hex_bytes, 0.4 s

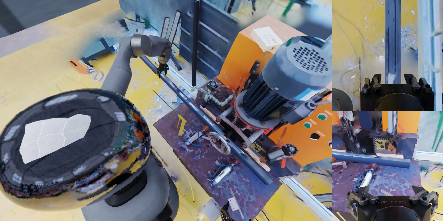R 329 848 -44, 53 57 63, 76 2 -65, 102. L -32 998 865, -4 100 6, 78 0 62, 57. Camera 1016, 0 88 48, 100 0 0

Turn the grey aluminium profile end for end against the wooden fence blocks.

8008008008008008000007FA7F48177FD8167FDD81
